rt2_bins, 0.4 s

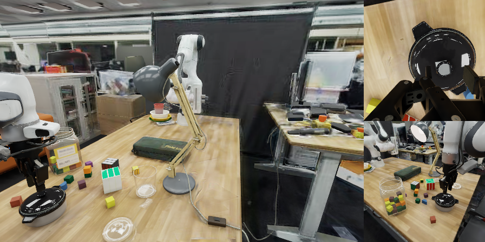R 342 159 121, -1 1 -100, -2 100 1, 48. Camera 144 -467 493, 84 46 -30, 48 -88 2

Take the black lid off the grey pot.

0 128 127 121 126 127 128 116
